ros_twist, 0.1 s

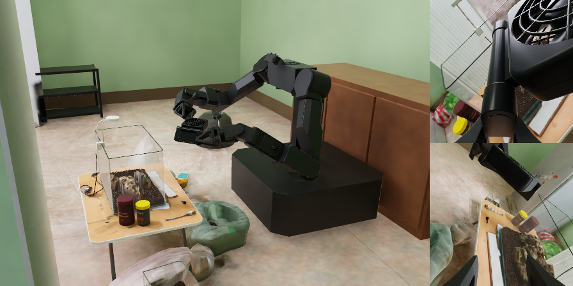R 480 -106 249, 17 97 -18, 78 -3 62, 41. L 512 190 240, 90 -38 -22, -43 -68 -59, 21. Camera 988 1687 800, -32 -88 -34, -94 34 0

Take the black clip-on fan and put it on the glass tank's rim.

right_twist: {linear: {x: 0.000, y: 0.000, z: 0.000}, angular: {x: 0.00, y: 0.00, z: 0.00}}
right_gripper: {position: 0.042}
left_twist: {linear: {x: 0.052, y: 0.090, z: 0.032}, angular: {x: 0.04, y: 0.07, z: 0.65}}
left_gripper: {position: 0.001}
